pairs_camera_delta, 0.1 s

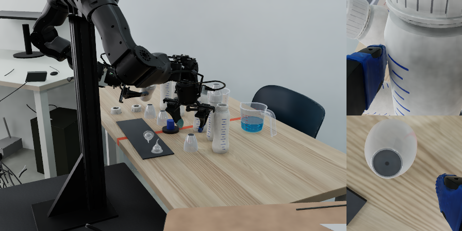R 52 34 1166, 11 85 52, 86 18 -47, 58. L -93 -104 1372, 95 25 19, -19 94 -29, 47. Camera 508, 0 -94 -34

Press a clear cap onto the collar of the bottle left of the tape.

R: position x=+0 y=+11 z=+4 rotation rx=+0.5 ry=-0.7 rz=-0.8 grip=+1 | L: position x=+0 y=+0 z=+0 grip=-19
